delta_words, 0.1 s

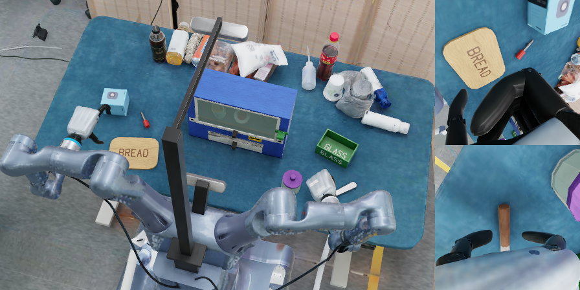R 351 1739 789, 21 97 11, -45 -1 89, 39, tips -3 92 123, -15 124 147, -20 78 90, -37 80 83, -54 81 72. L -376 1611 984, 52 79 31, 21 -47 86, 104, tips 5 67 146, 16 159 150, 19 79 82, 36 83 73, 54 83 67. Camera 1787, 0 87 49, 100 0 0

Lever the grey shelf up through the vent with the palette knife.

R right 16 down 6 away 4 tipaway 0 close 2
